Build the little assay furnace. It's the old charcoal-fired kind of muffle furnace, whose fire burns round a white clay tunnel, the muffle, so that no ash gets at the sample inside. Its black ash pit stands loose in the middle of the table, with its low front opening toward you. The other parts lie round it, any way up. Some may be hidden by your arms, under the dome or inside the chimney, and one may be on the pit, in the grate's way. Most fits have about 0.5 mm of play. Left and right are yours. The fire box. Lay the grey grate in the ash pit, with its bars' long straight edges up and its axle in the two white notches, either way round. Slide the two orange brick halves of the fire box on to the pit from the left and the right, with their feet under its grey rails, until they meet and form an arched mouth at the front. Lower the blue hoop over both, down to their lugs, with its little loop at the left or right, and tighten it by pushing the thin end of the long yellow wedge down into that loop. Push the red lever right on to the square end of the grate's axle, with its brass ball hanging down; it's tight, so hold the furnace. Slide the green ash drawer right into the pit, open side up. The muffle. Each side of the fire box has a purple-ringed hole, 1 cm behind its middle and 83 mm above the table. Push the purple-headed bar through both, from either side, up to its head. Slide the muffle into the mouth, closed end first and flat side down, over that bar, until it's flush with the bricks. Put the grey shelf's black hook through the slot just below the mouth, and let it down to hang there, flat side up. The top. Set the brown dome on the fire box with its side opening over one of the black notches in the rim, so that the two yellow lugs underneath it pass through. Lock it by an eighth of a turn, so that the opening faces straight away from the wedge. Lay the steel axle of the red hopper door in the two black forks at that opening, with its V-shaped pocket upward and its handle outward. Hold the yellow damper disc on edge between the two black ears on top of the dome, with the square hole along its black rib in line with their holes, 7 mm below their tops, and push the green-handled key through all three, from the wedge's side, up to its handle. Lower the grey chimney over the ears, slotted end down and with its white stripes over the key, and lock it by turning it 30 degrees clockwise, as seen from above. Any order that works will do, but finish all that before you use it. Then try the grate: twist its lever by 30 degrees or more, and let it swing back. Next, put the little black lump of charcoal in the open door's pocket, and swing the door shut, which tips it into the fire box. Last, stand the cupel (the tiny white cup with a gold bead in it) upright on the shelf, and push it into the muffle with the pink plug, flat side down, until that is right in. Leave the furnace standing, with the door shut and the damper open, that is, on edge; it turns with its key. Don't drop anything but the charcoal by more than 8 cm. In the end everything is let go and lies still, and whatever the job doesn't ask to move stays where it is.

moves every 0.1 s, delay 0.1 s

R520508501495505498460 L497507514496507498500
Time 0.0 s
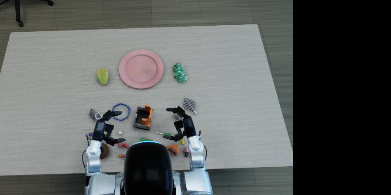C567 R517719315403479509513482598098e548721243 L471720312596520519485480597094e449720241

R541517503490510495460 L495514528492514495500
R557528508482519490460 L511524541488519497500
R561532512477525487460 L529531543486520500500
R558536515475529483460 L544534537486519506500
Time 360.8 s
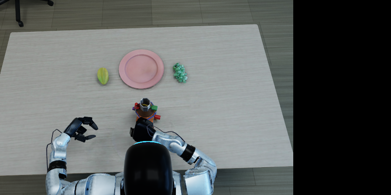C567 R492741315500597526400500497016e553718272 L440733308587547484517503599022e423700250

R501493508
R501493507
R501494506
R500496503
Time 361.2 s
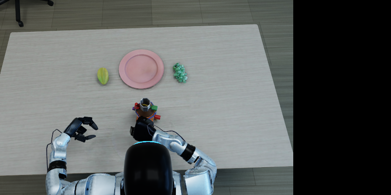C567 R493740316499596527400500499016e553717273 L440733308587547484517503599022e423700250

R500497502
hold
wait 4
R499505502
R498510503
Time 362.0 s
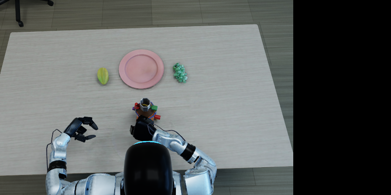C567 R492739317498596528400498499016e553717273 L440733308587547484517503599022e423700250

R499513504499501499490
R500513503
R500510502e502497506
R500508501e503496506
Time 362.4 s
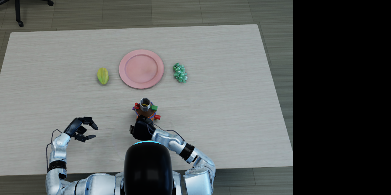C567 R492742318498596527400498500016e552718273 L440733308587547484517503599022e423700250

R500506499
R501506498
R501503499
R501503500
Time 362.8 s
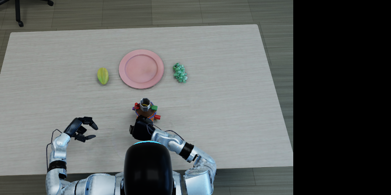C567 R491743318498596527400498499016e553717274 L440733308587547484517503599022e423700250

R501503500
R501503500
hold
hold
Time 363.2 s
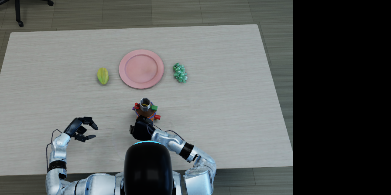C567 R492743318499596527400499499016e553717274 L440733308587547484517503599022e423700250

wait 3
R500500500500500500515
R500500500500500500515
R500500500500500500512
R500500500500500500508
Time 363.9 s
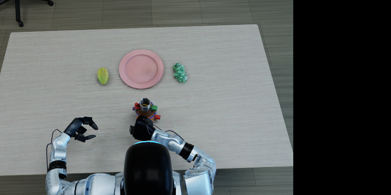C567 R492744318499596527400499499019e553717274 L440733308587547484517503599022e423700250

R500500500500500500507
R500500500500500500506
R500500500500500500506
R500491497500500500505
R500482495500500500505
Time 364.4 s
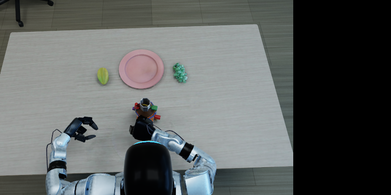C567 R492743318499596527400499500020e553717275 L440733308587547484517503599022e423700250

R500478493500500500505
R500479494500500500505
R500487496500500500505
R500493499500499500505
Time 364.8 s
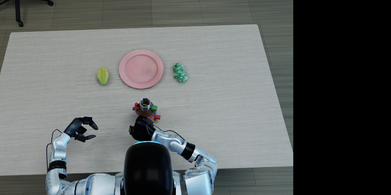C567 R492737316499596527400499500020e554716275 L440733308587547484517503599022e423700250

R501498500500500500505
R501499500500500500505
R501499500500500500505
R501499500500500500505
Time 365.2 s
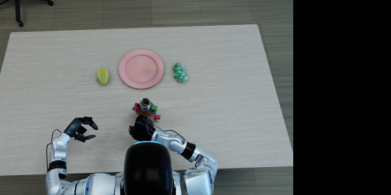C567 R492736316499596527400499499020e554716275 L440733308587547484517503599022e423700250

R500500500500500500505
R500500500500500500505
R500500500500500500505
R500501500500500500505
R516501490495506508506
R532502480491511516506
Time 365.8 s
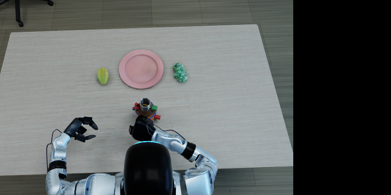C567 R493737315498597525400498501021e557715271 L440733308587547484517503599022e423700250

R549510475493515520506
R554516478498517520506
R559521477503516515506
R561520477508514510506
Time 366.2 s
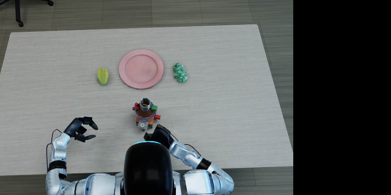C567 R512745304481597516405478521021e568711254 L440733308587547484517503599022e423700250

R563519472511510503505
R563518468512507500505
R559518464513502496505
R555519462513499494505
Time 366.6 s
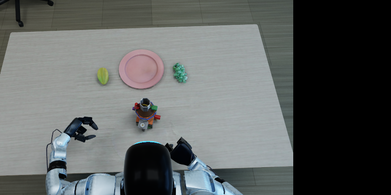C567 R534751293480593530408471528022e573703240 L440733308587547484517503599022e423700250

R538521472509497494505
R523523483505497495505
R509517490501497497505
R504511490499498498505
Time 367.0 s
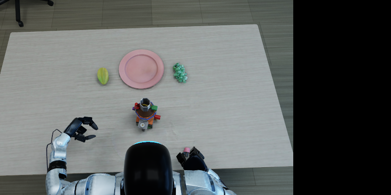C567 R544757288483590539407473524022e572702237 L440733308587547484517503599022e423700250

R501506490498498499505
R500504492498499499505
R500504492498499499505
R500504492498499499505
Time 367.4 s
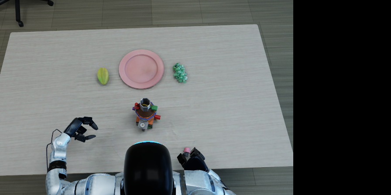C567 R544758288483591539407473523022e572703237 L440733308587547484517503599022e423700250

R500504493498499499505
R500503495498499499505
R500501497499500500505
R501501499500500500505
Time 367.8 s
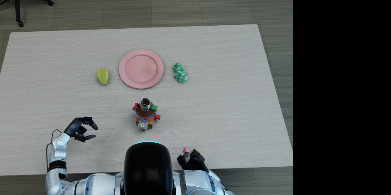C567 R544759286484591538406474523022e572703237 L440733308587547484517503599022e423700250

R501500500500500500505e503499504
R501500500500500500505e503499504
R500499501500500500505
R500499501500501500505
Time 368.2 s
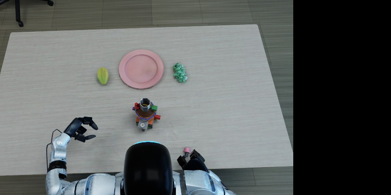C567 R544759285484591537406474522022e572702237 L440733308587547484517503599022e423700250

R500499501500501500505
R500500501500500500505
R500500500500500500505
R500500500500500500505
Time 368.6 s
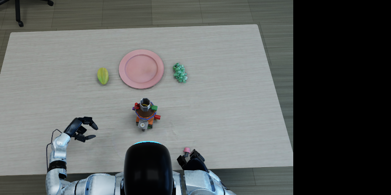C567 R544759286484591537406474522022e572702237 L440733308587547484517503599022e423700250

R500500500500500500505
R500500500500500500505
R500509503500500500505
R500517505499499499505
R499520505499499499505
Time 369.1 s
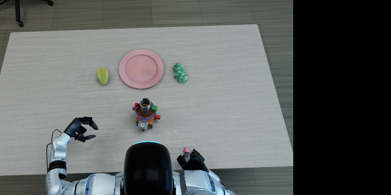C567 R544761288484591539406474523022e571704238 L440733308587547484517503599022e423700250

R498518501498499500505
R498511500499499500476
R498506498499499500476
R498502498499499500484
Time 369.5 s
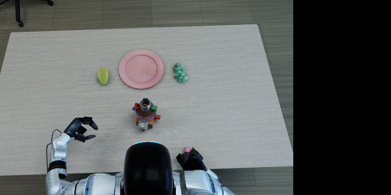C567 R544765288484591538406475523013e569708240 L440733308587547484517503599022e423700250

R498501498499499500490
R498501498499499500490
R498501498499499500490
R498501498
R499501499
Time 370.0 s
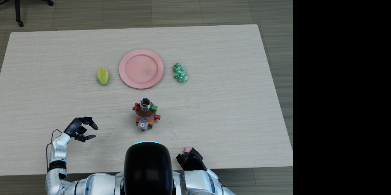C567 R544765288484591537406475522013e569707240 L440733308587547484517503599022e423700250

hold
hold
R500493499
R500485499
R500471500
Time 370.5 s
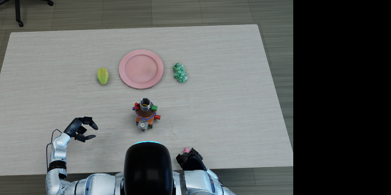C567 R543764286484593534406476522013e571705240 L440733308587547484517503599022e423700250

R500459506503501501490
R499463508504501501490
R499472510504502502490
R500485509504502501490
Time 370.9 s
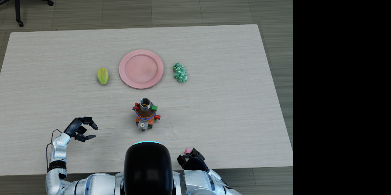C567 R543754286484593534405476521013e575698238 L440733308587547484517503599022e423700250

R502491506503502500490
R502495505503502500490
R502496505
R503496505
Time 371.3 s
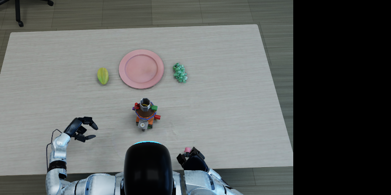C567 R543752287484592534405475522013e576697238 L440733308587547484517503599022e423700250

R503496505
R502497504
R501498502
hold
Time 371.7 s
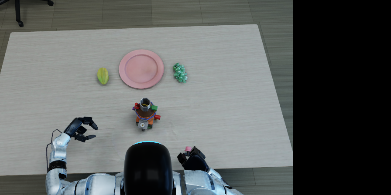C567 R543752288484592536406475522013e576697238 L440733308587547484517503599022e423700250

hold
hold
hold
R485491505499503500490
R470482510498505501490
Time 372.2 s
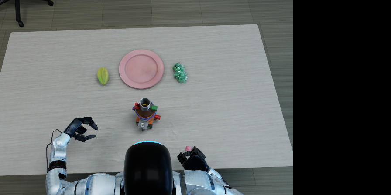C567 R543751288485592536406475524013e575698238 L440733308587547484517503599022e423700250

R449484515497506502490
R437492517496505502490
R430496517497502502490
R430496512496499500490
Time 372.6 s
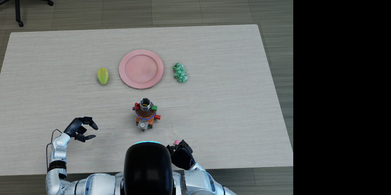C567 R524747296485592535409473533013e570706242 L440733308587547484517503599022e423700250

R429493508497497499490e476534542
R429489507498495499490e479527569
R436490503498493498490
R442495499496494498490
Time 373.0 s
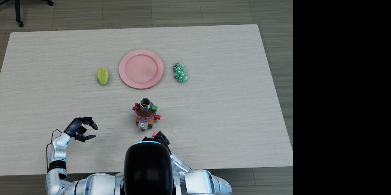C567 R500742302484592535408473529013e561716256 L440733308587547484517503599022e423700250

R463499505498495498490
R480501512501496498490
R495504509
R495500505
